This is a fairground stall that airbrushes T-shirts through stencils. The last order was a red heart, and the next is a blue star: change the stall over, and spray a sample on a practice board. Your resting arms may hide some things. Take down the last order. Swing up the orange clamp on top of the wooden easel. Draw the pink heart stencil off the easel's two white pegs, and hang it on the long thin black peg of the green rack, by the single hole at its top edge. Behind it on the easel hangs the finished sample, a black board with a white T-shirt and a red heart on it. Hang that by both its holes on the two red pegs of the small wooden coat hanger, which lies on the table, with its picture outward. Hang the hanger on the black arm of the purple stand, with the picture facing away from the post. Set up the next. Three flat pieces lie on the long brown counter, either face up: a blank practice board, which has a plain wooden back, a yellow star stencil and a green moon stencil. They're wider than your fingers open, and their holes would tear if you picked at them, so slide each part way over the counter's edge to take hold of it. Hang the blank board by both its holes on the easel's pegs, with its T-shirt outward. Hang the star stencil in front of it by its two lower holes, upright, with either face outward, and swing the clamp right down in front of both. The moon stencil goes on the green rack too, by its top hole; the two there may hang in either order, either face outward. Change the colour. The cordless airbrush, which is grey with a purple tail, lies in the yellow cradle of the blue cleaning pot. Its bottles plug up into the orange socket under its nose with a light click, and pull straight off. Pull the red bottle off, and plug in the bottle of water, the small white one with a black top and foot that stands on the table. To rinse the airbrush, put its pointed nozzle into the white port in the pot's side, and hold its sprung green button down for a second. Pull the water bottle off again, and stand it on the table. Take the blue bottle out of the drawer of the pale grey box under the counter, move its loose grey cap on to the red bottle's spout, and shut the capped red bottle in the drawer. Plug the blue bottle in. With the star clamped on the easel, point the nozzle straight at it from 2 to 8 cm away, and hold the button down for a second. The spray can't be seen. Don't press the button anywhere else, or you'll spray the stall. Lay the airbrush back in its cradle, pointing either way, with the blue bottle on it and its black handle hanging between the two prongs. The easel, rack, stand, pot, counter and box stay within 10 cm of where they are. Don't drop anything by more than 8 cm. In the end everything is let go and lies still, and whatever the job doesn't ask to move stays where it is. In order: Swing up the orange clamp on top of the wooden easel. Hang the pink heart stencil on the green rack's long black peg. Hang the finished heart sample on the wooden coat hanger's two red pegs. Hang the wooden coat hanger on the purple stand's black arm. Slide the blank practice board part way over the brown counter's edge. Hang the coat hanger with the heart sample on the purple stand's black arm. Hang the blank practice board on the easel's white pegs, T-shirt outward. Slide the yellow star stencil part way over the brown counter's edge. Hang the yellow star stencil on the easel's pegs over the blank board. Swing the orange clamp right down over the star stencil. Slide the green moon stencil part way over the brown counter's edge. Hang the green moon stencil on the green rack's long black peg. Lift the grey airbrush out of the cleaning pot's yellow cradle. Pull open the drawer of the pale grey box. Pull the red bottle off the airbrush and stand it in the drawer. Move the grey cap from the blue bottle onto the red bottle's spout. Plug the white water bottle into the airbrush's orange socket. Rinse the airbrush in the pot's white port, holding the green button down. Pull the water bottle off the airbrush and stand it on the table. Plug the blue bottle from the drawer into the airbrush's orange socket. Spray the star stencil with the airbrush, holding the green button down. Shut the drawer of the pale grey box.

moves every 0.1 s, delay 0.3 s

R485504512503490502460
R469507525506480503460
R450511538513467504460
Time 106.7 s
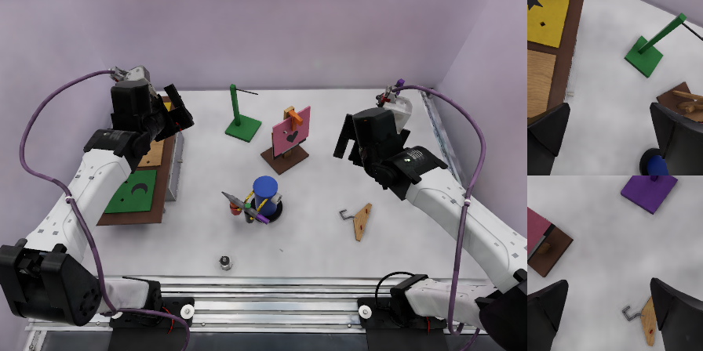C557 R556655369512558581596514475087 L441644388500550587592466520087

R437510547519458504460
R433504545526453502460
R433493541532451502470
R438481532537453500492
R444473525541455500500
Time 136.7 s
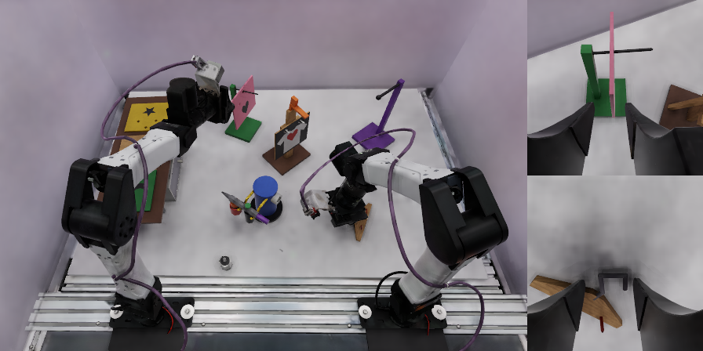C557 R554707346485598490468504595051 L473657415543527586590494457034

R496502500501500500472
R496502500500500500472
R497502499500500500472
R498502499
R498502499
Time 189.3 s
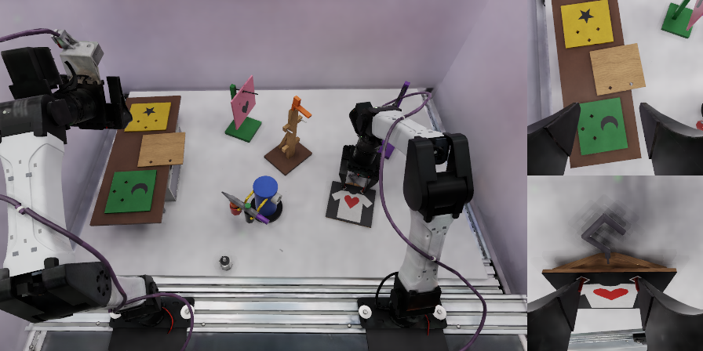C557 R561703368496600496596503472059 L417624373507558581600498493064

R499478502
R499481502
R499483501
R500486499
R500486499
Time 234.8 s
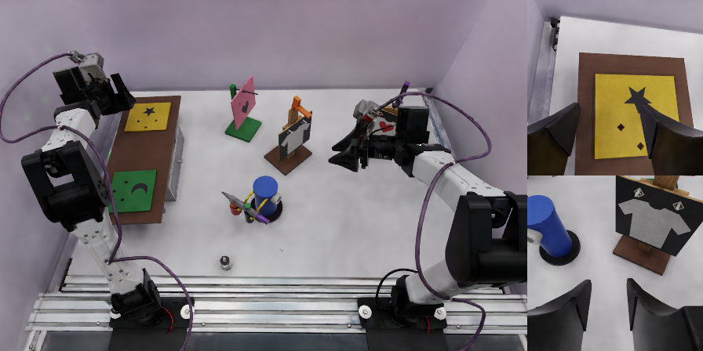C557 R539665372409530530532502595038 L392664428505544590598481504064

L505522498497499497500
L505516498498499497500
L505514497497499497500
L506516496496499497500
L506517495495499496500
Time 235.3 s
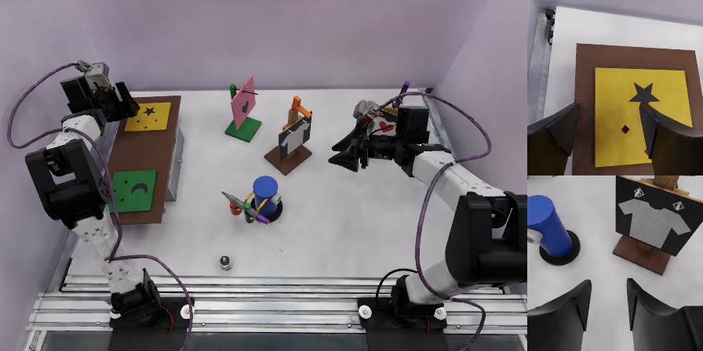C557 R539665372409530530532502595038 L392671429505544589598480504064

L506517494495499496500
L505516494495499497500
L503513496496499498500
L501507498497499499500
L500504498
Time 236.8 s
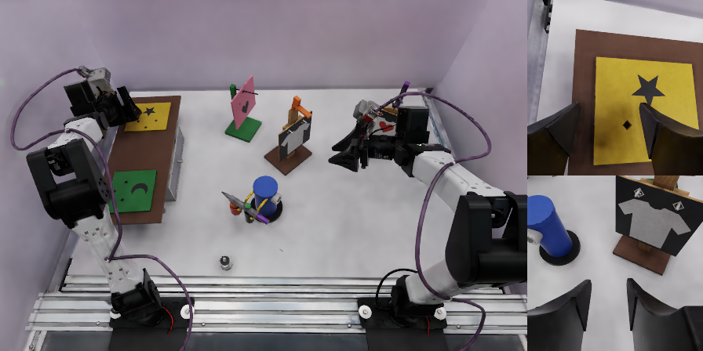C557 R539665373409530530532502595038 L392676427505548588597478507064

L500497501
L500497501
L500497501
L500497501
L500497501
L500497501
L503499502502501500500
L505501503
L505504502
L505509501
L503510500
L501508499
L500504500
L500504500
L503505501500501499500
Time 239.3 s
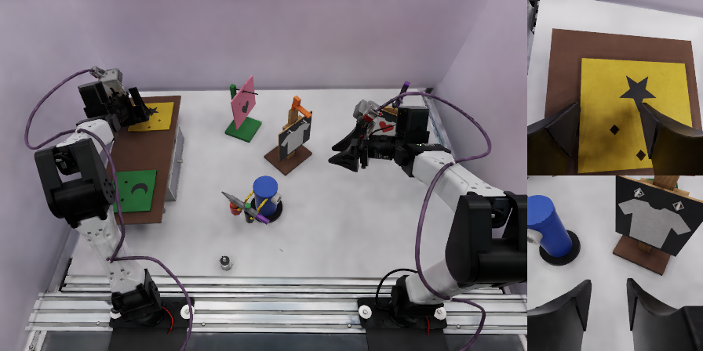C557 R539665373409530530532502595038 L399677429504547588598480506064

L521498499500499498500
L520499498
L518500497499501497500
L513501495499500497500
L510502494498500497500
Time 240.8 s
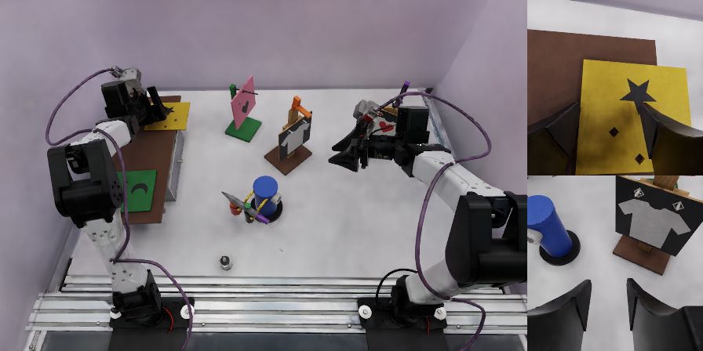C557 R539665373409530530532502595038 L412677429505546589598480505064

L500455501506502511500
L510456502509504516500
L530464500513509525500
L550472498514514532500
L563483491516517539500
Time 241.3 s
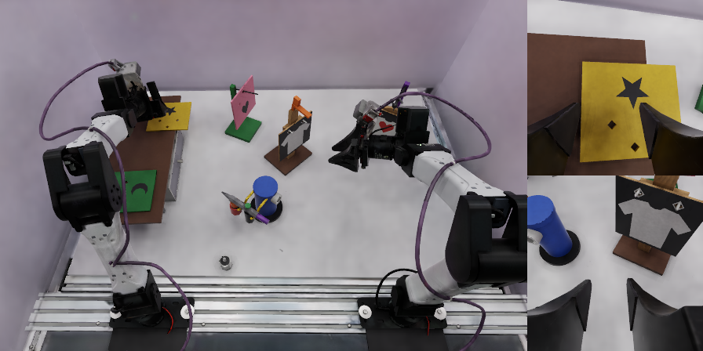C557 R539665373409530530532502595038 L413671428505547588598482504064

L564485488519517542500
L549482486521512542500
L534476486523508541500
L512475485523501542500
L496479481523496544500
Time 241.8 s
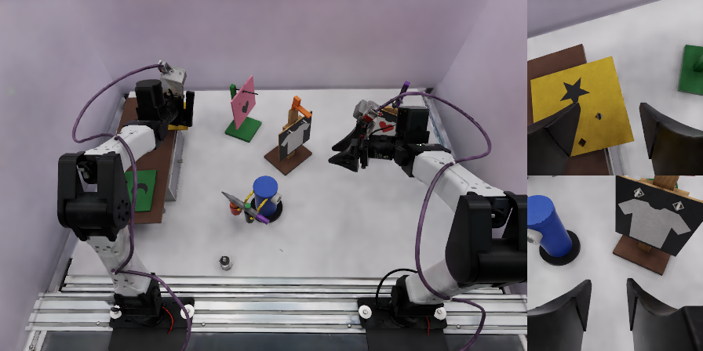C557 R539665373409530530532502595038 L438671422512541591596517480064

L482486474520490547500
L474492469517487548500
L470499465512486548500
L467502463509485546500
L469495475508486535500
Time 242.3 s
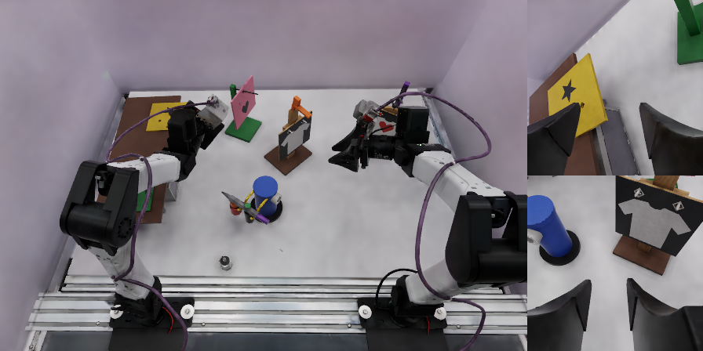C557 R539665373409530530532502595038 L447676411503529596574564478064

L471490487508487525500
L479490507507492514500
L487497518505497507500
L489506521501499504500
L489506523
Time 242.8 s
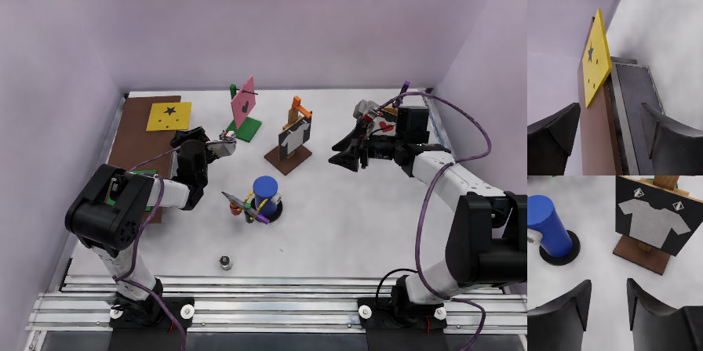C557 R539665373409530530532502595038 L438681400483520597540591488064

L490499519503498501500
L493495514503499500500
L496493510503499500500
L496492510503499500500
L496492509503499500500
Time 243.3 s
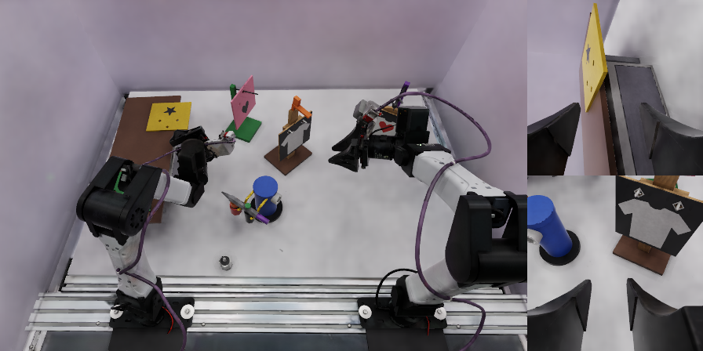C557 R539665373409530530532502595038 L436685404481520596536593488064

L496492509503499500500
L496495507
L497498505
L499501502
hold
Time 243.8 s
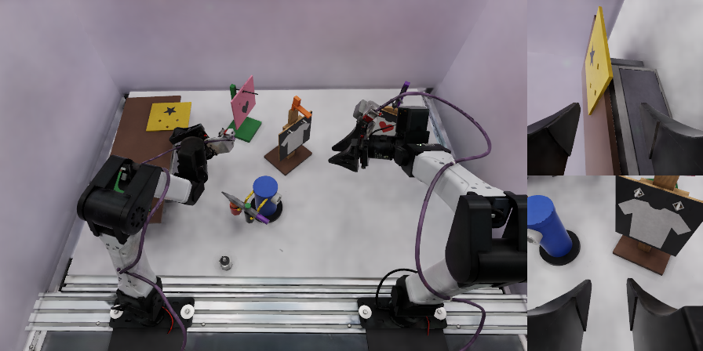C557 R539665373409530530532502595038 L435683406480518596536593490064

hold
hold
hold
hold
hold
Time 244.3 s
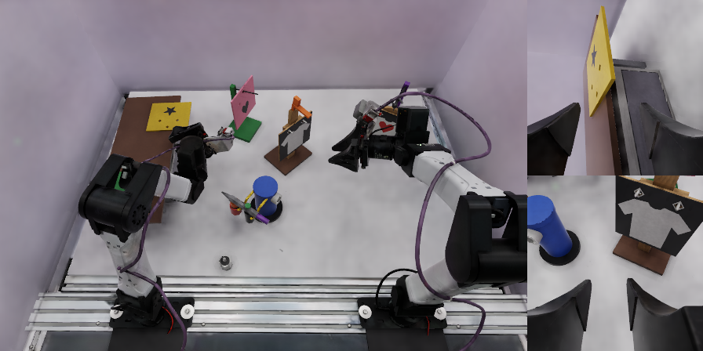C557 R539665373409530530532502595038 L435683407480518596536593490064

L499497504502501500500
L498494509503501500500
L496497512
L495501513500500500500
L496504513
L497506513
L497507513
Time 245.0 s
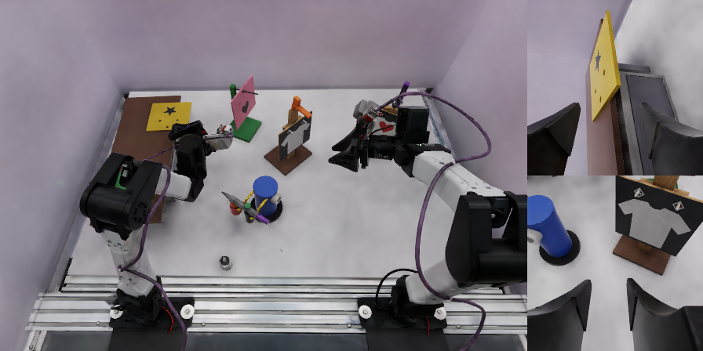C557 R539665373409530530532502595038 L434682409480515597536593493064

L496508513497500501500
L496508512497500501500
L496507512497500501500
L497508507496500501500
L498509503496500501500
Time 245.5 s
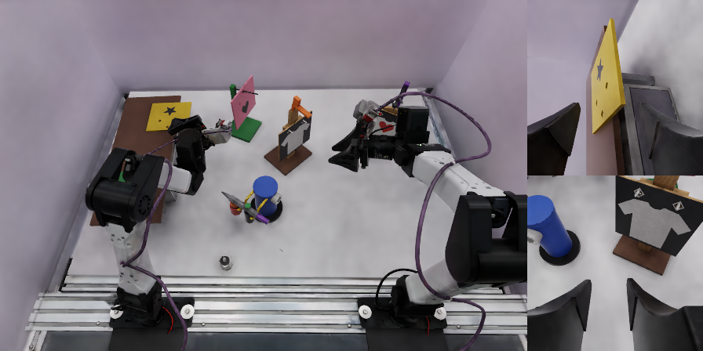C557 R539665373409530530532502595038 L433682415480514597537593494064

L499509500496500501500
L500508499496500501500
L500508499496500501500
L500507499496500501500
L500507499496500501460
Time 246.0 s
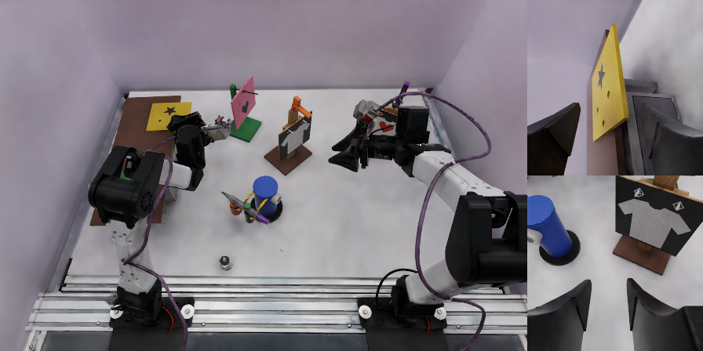C557 R539665373409530530532502595038 L432682418480514597537593495064

L500506499497501501460
L499491499500501500460
L498476499502500499474
L496470499503500499479
L495466499503500498485
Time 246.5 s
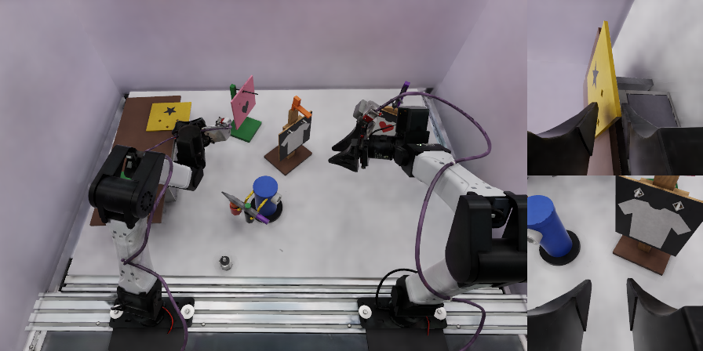C557 R539665373409530530532502595038 L432684417480517597536593491024

L495479497499500497491
L499495496495502497500
L499491496496501498500
L498486496497501497500
L498482496498501497496
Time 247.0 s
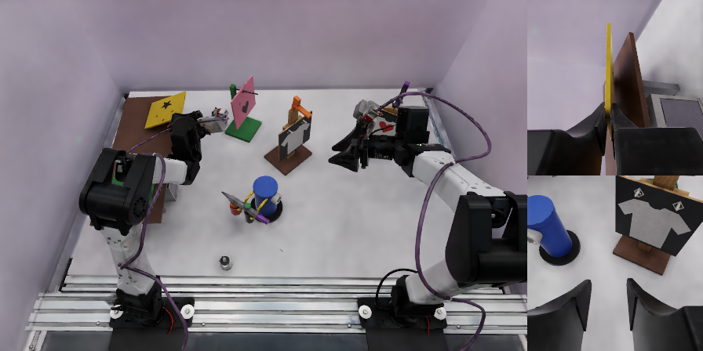C557 R539665373409530530532502595038 L430673419479511597534594496005

L498479496
L498480497500500497496
L499481499500499497496
L499482499502499497496
L498483498503499497496
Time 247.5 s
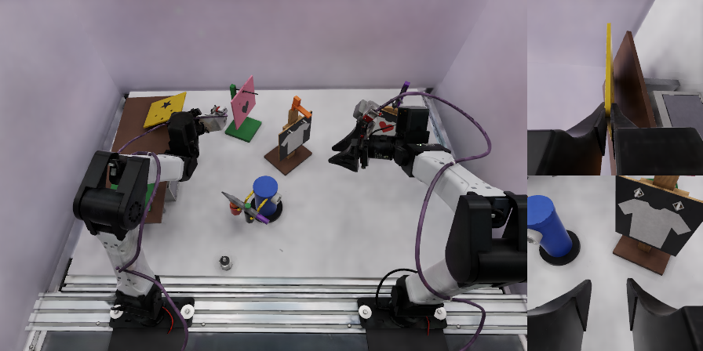C557 R539665373409530530532502595038 L430672418481517597534594490005

L498483497504499497496
L498483497504499497496
L498483497504499497496
L498484497504499497496
L499486498504499498496
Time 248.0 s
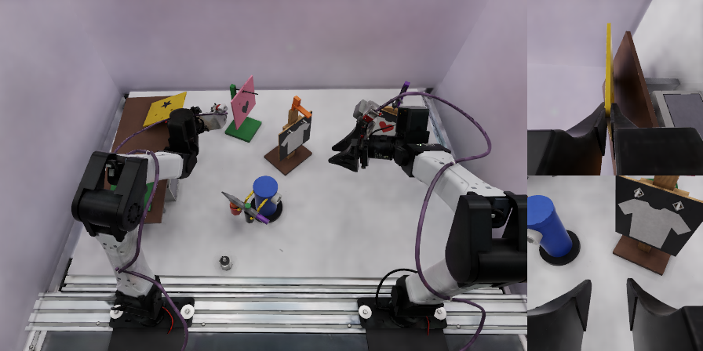C557 R539665373409530530532502595038 L430672418481519596533593488005

L499491499503499499496
L499497500
hold
hold
R504502502488505501500 L504492500500501498496
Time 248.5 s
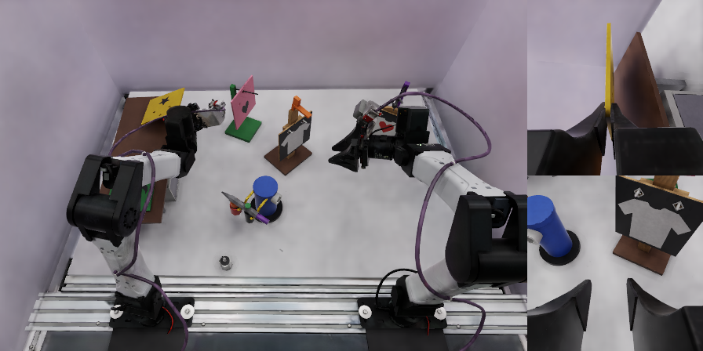C557 R539665373409530530532502595038 L430668418481517597536593491005

R509504504476511501500 L507483499499501497496
R513497503463518503500 L521479495500506495496
R517490501454522505500 L534475492501510494496
R517484496450525507500 L553469486503517492496
R516481494448527509500 L571467482503523491496
R515483490447528509500 L580467476503527490496
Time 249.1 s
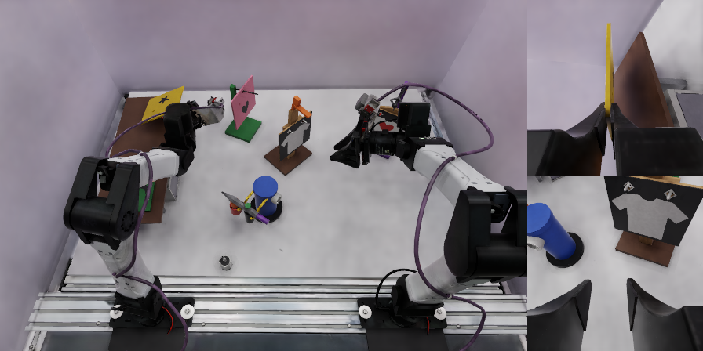C557 R540664374411533532539520590038 L431664417481518597538592491005

R515483488446529510500 L581468471504528490496
R515484488447529510500 L578472465503529490496
R516486487447530510500 L577478460501529490496
R514486486448530510500 L575483454499530491496
R513484485448531510500 L573483450499530491496
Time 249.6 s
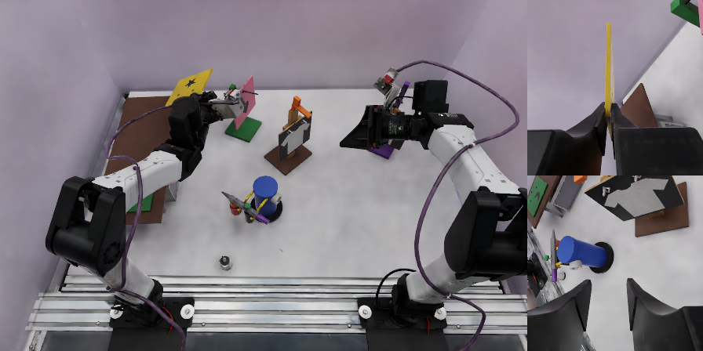C557 R546653374417542537556565552038 L455645410508507599547587490005

R506477483449530511500 L570486445499531492496
R500471481450530512500 L567487441498531492496
R492467479451528513500 L564492437497532493496
R487466477453527514500 L563495433496533494496
R484476481461521512500 L560506431493533496496
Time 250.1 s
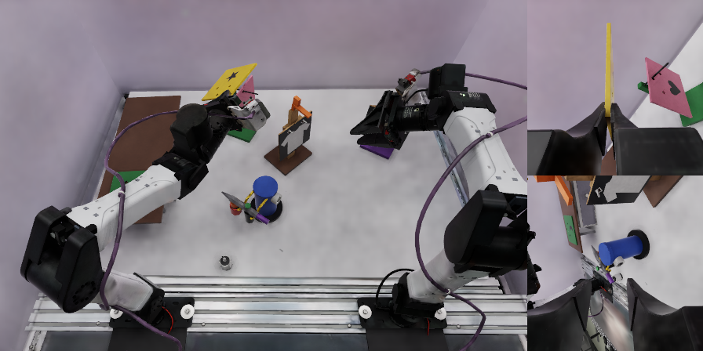C557 R550644372424552539553584491038 L481629392542496591554581479005

R482486484468516509500 L559515430491533498496
R478498490480508506500 L559539434485532503496
R477502497490504504500 L559558439482531507496
R479507500495501502500 L554552450485527508496
R481511502 L547538459490523506496
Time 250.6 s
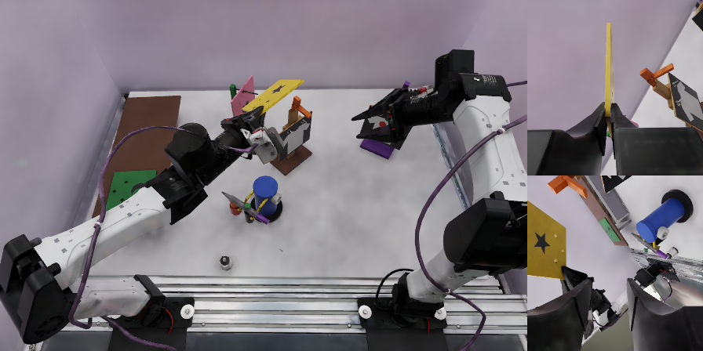C557 R547633368425556535531577444038 L502620366572488568552575459005

R487508501 L534519473495516504496
R492505501 L524509483497511502496
R496502500 L516506491498507502496
R497501499 L513506495499505502496
R497501497 L512506496499504502496
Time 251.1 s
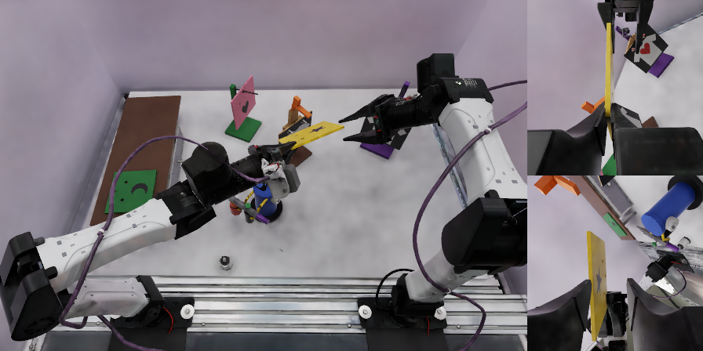C557 R540635369423556531527573437038 L516627348588496547536571439005

R498498497 L511508497499503502496
R499497497 L511508497499503502496
R500496497 L511508497499503502496
R500496498 L509507498499503502496
R500498498 L506503499
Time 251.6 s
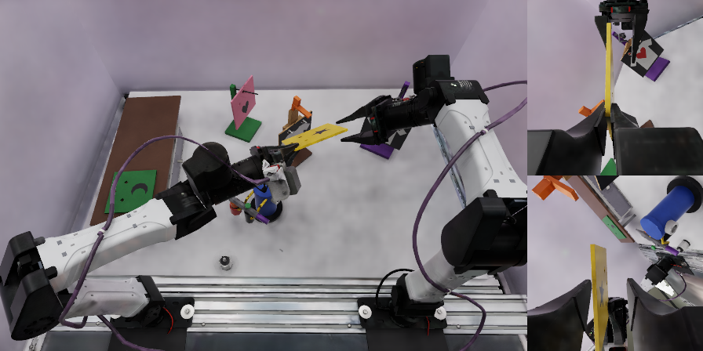C557 R540636369424557532527572437038 L517627347589496545534571438005

L502499500
L500498500
hold
hold
hold
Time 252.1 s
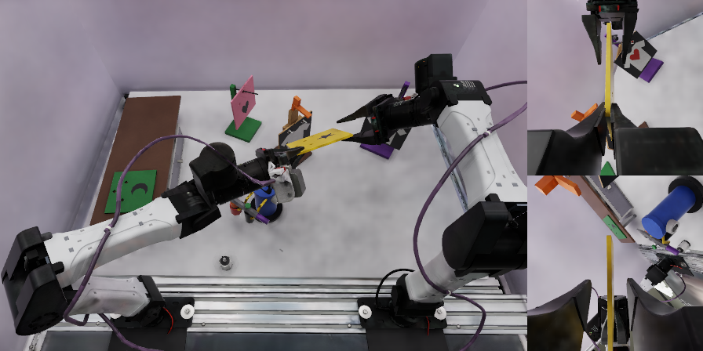C557 R540635369424556533527573438038 L520629346591497542531571437005

hold
R497503502500500501500
R494505505
R490508506500500502500
R489508508
R489508509
R491506510
R492506510
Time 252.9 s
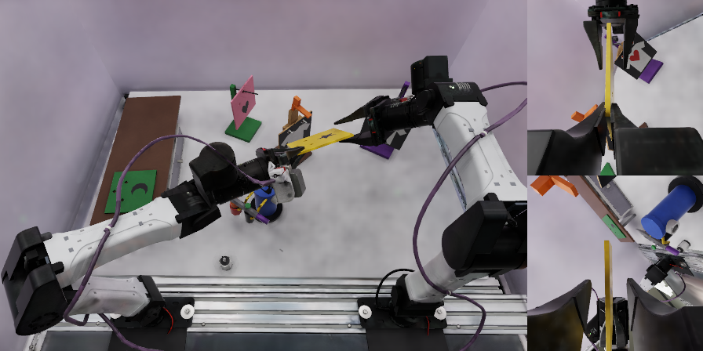C557 R538637369424556532528573438038 L520629346591497542531571437005

R492507509
R493509508
R493509508
R495507507
R497505507
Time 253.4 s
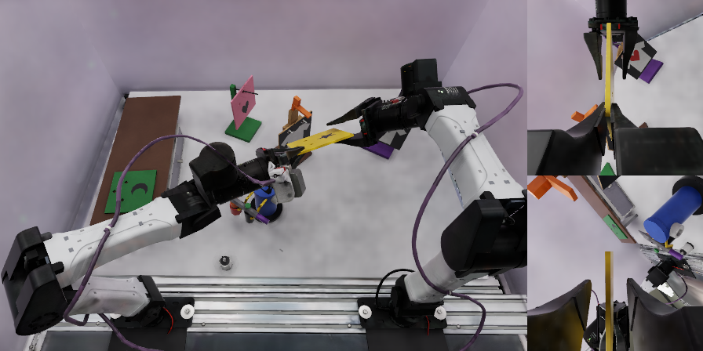C557 R534639370423555532527574438038 L520629346591497542531571437005

R499503506
R499503506
R500503505
R500503505
R500503504
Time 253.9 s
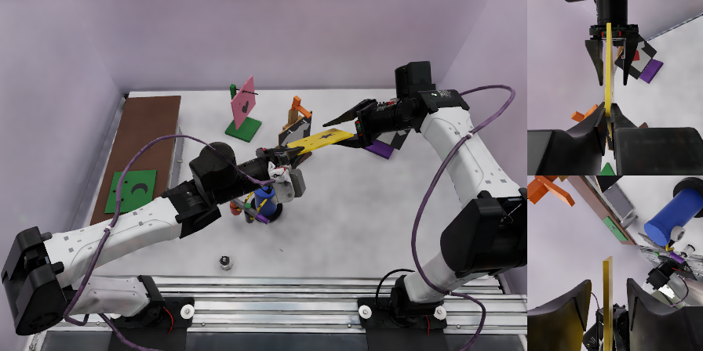C557 R533640371423555532527574438038 L520629346591497542531571437005

R500502503499500500462
R500503502499500500462
R500503501498500500474
R500502501
R500502501
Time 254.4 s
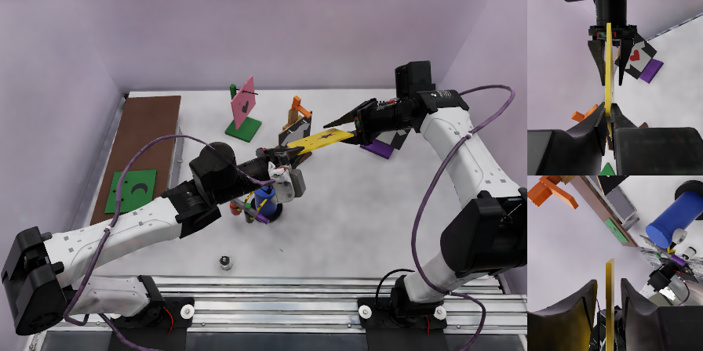C557 R533640371423555533526574439015 L520629346591497542531571437005

R500502501
hold
hold
L501499499
hold
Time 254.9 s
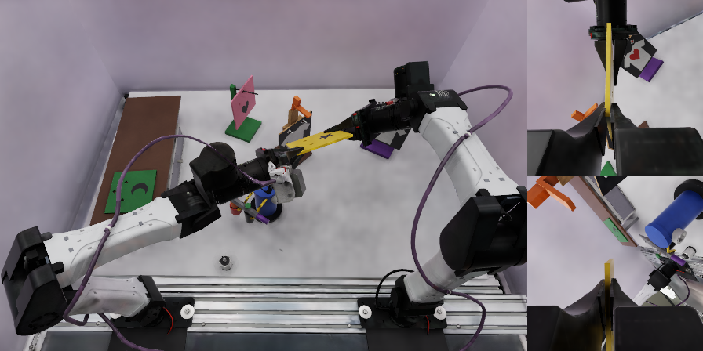C557 R532641372423555532526574438005 L520629347591498542531571437005

hold
L500499499500500499534
L500499499500500499534
L500499499500500499530
R500496499
R500495499
R500495499
R500495499
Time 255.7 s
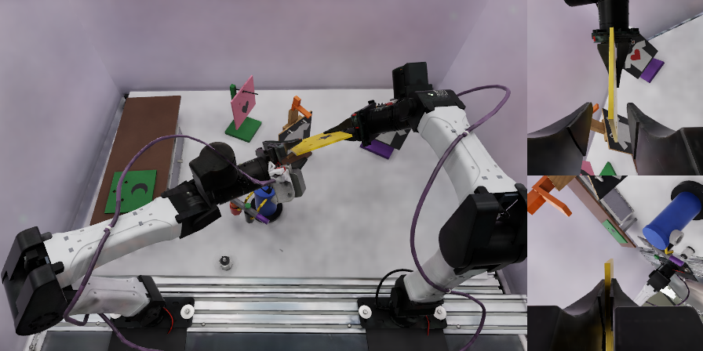C557 R532642372423556532527572436005 L520629347591497542531571437038

R500496499 L488510496498500503500
R499497498 L476519493496499505500
R499497498 L469519490496499505500
R499497498 L468517489496499504500
R500497499 L472515493492499502500
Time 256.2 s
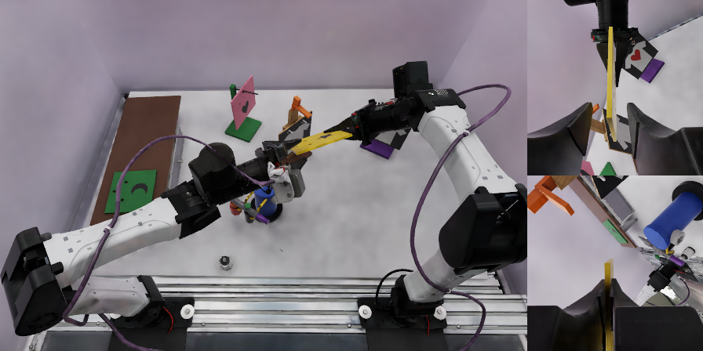C557 R532642372423556532527573437005 L519629346591497542531571437038

R500497499 L475518494488499501500
R495492508512503499495 L478512501478497495500
R491486518523506497495 L479505506470495489500
R482480527535511498495 L480503510461493484500
R473476534543515499495 L481503512455492480500
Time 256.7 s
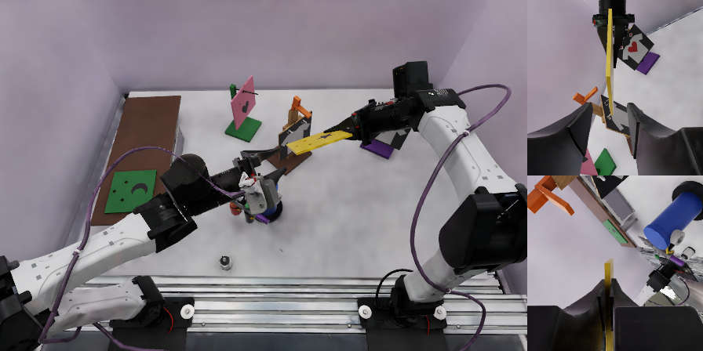C557 R532642372423556532527573437005 L508630341590497543533568435038

R472476536543519503495 L482499511453491477500
R475474539541522507495 L482493511454490474500
R484472539537525511495 L482489511455489472500
R491468538534526514495 L482488512455488471500
R500459536534528519495 L481486513456488470500
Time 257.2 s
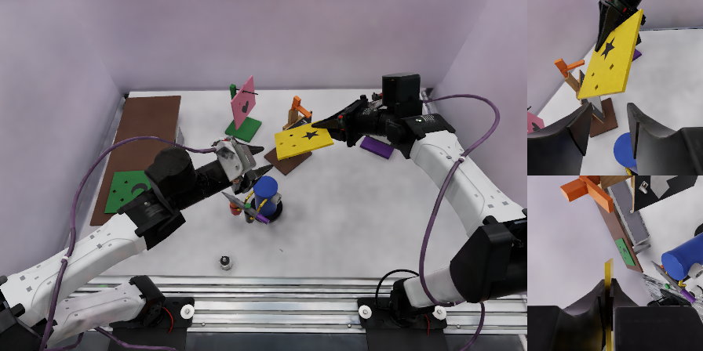C557 R524638376428542556524590462005 L501630345585500552550527418038

R506450535535530523495 L480484514457487469500
R517442526536532529495 L479483514458486467500
R525437518536533533495 L478481515459486466500
R526445505532528534495 L479481517460486465500
R524453494529523533495 L479481519461486465500
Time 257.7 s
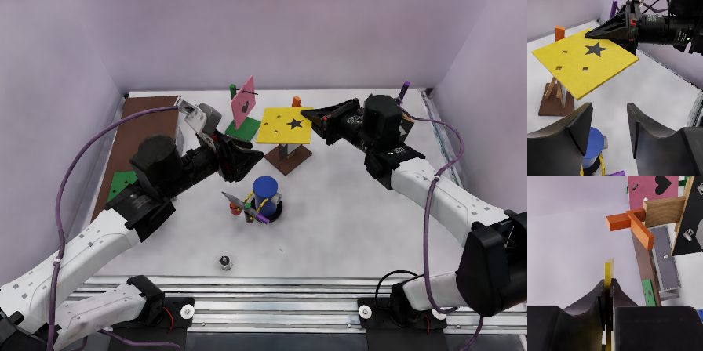C557 R520634386442513581505599488005 L495625349578502563560467427038

R512471485521514527495 L481480520464487466500
R502488479515507521495 L482481520468487468500
R501493484510504515495 L490481520477491475500
R503495491507504510495 L498482518486494482500
R506495497505504507495 L507487518492497490500
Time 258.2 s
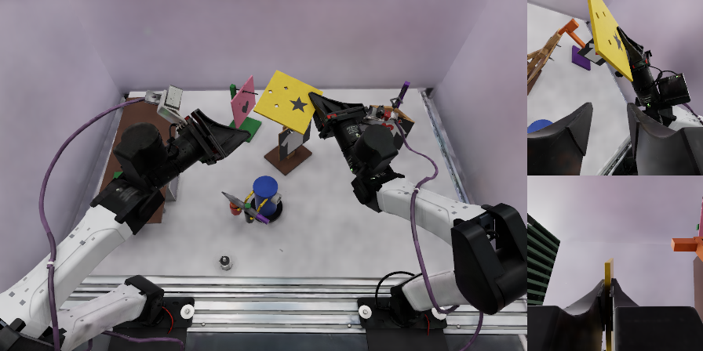C557 R524622385465474590477595519005 L488617355569503573545420461038

R506497499504504505495 L511490519497499495500
R504502500502503504495 L513490519
R503504500501503503495 L513491518501500498500
R502505500501502503495 L510490513
R501503499 L505488510503499499500
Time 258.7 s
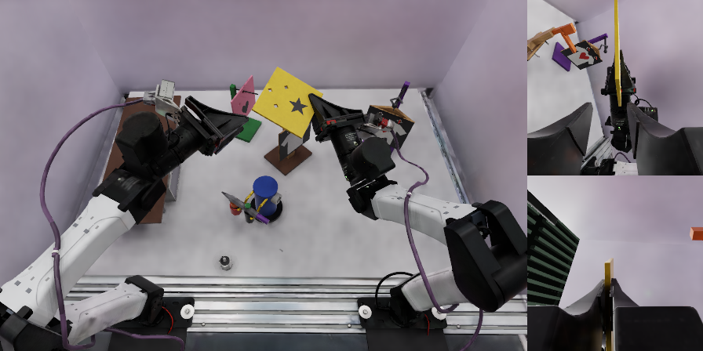C557 R524619382469465588469592526005 L488615361566504575531407478038

L502487506503498499500
R501497499 L501487505503498500500
R500497499 L501488505503498500500
L500489506503498500500
L499492505
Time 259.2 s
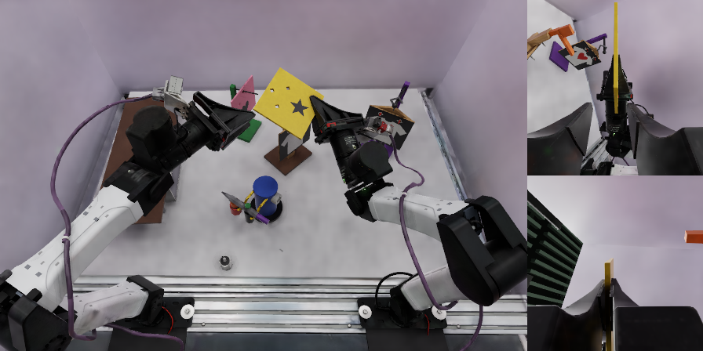C557 R525621382472463589467591527005 L491615363567504574530407479038

L500498504
L500501503
L500501502
hold
hold
